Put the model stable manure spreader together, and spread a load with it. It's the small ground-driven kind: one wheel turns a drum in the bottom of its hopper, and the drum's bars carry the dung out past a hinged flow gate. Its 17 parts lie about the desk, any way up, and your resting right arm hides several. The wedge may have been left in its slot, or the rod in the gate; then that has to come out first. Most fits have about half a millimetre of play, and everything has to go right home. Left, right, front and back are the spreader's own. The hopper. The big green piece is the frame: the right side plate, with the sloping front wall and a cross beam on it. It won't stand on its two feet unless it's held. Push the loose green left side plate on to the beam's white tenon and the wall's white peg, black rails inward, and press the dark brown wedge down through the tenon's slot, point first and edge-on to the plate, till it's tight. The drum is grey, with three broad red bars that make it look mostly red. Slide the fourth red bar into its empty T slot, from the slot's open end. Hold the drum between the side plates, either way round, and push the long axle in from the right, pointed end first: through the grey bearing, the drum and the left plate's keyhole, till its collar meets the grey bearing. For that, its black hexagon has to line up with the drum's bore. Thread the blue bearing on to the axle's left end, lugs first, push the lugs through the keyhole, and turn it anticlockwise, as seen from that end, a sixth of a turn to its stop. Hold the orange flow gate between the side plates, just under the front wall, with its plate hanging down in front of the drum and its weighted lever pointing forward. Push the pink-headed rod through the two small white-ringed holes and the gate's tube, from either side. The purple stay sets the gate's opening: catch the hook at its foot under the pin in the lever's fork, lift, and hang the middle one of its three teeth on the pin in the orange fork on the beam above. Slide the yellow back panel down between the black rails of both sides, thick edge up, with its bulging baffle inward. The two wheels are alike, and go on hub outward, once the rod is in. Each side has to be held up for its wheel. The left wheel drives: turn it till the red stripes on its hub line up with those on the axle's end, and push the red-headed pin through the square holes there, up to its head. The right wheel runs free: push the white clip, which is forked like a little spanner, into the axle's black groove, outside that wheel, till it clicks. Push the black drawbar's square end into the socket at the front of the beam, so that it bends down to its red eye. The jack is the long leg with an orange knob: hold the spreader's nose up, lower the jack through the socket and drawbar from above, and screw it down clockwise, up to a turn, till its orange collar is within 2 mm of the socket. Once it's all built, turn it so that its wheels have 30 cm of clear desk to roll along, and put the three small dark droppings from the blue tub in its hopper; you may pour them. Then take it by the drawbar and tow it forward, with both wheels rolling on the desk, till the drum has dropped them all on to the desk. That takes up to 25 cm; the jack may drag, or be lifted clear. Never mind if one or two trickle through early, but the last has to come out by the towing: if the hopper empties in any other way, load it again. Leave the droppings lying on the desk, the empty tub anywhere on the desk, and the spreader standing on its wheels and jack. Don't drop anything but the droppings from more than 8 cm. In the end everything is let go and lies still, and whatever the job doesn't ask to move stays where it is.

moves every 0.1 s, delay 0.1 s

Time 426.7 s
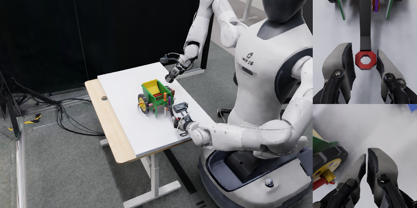C539 R521723576441580489533536587000e583602612 L528724493455537582588500548028e612664400

R504490479490510491500
R504490479490510491500
R503490479490511492500
R503490479490511492500
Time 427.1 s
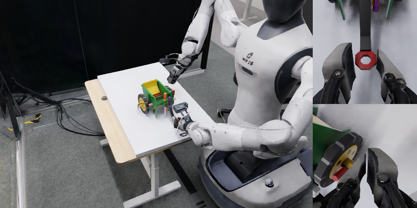C539 R524720568452587486553541574000e586601612 L528724493455537582588500548028e612664400

R504491477489510491500
R503491477489510491500
R502491479490509492500
R500492483492508493500
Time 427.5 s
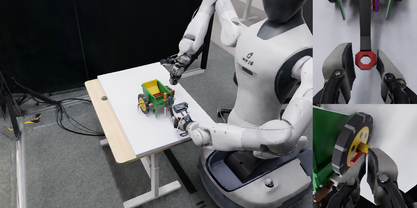C539 R526717560462590479570543558000e588603614 L528724493455537582588500548028e612664400

R499494487494507495500
R498496492497503498500
R499497493497502498500
R500497493496504497500
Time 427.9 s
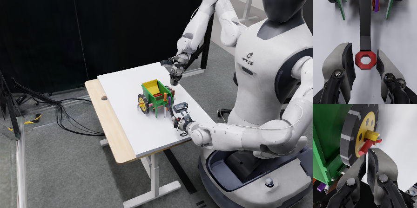C539 R527715555467591475577541549000e588604615 L528724493455537582588500548028e612664400

R500497493497504498500
R499497493497503498500
R500497492497503497500
R499497493497504497500
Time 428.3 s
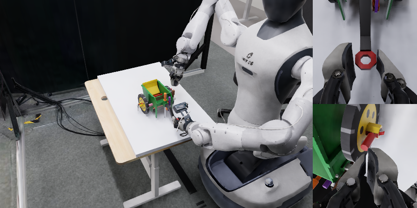C539 R528714552470591473581539543000e588605615 L528724493455537582588500548028e612664400

R498498496498502499500
R498499499
hold
hold
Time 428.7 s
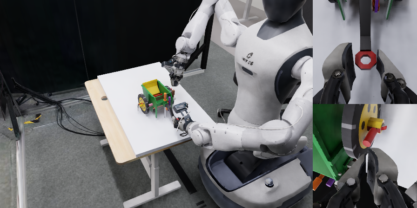C539 R528713551471591471583539540000e588606615 L528724493455537582588500548028e612664400

hold
R497503499
R496506498
R498506499
R498505499
R498506499500501501500
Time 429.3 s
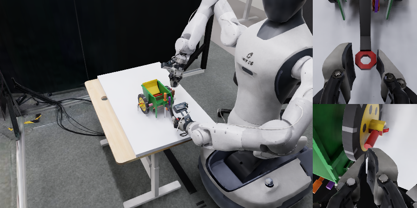C539 R527715550471591471583539540000e587608616 L528724493455537582588500548028e612664400

R498504499
R501504500
R501504501
R501504501
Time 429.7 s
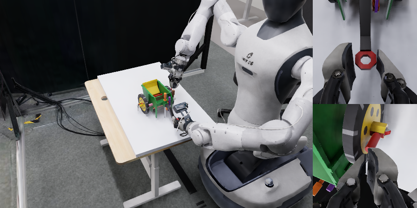C539 R526716550470591471583540539000e586609616 L528724493455537582588500548028e612664400

R500504501
R501504501
R501504502
R501503501
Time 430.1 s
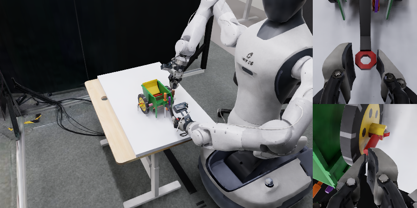C539 R526717550470591471583540539000e585610616 L528724493455537582588500548028e612664400

R501502501
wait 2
R501502501
R501503501
R502504501
R502504501
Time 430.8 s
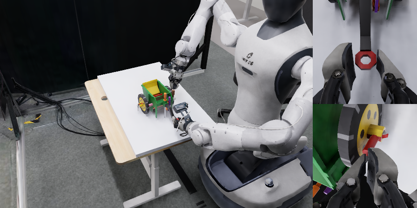C539 R526718550470591471583540539000e585610616 L528724493455537582588500548028e612664400

R502504501
R503505501
R503505502
R504505502
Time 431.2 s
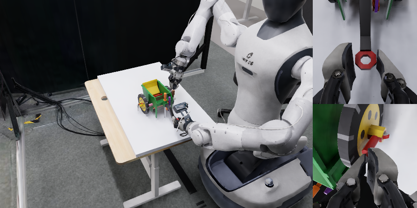C539 R526718550469590471582541539000e585610616 L528724493455537582588500548028e612664400

R504505502
R504505502
R504505502
R504505502
R504505502
R504505503
R504505503
R504505502
R504505503
R504505503
R504505503
R505506503
R505507503
R505507503
R506506503
R506506503
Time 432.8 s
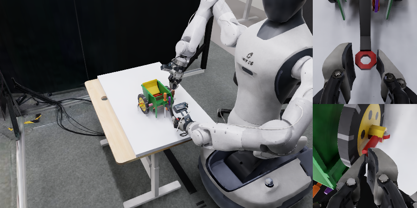C539 R526718550468590470582542539000e585610616 L528724493455537581588500548028e612664400

R506507504
R505506504
R505506504
R505506504
R505506504
R505506504
R505506504
R505506504
R505506504
R505506504
R504502502
R502498501
R502489502
R503480503
R501484501
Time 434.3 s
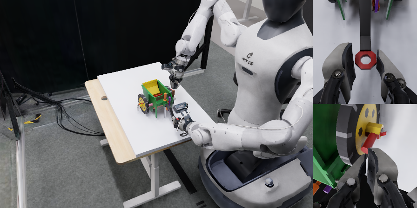C539 R528716550470591471583539539000e586609616 L528724493455537582588500548028e612664400

R499494500
hold
hold
R498501508504495504514
R496502517509490509507
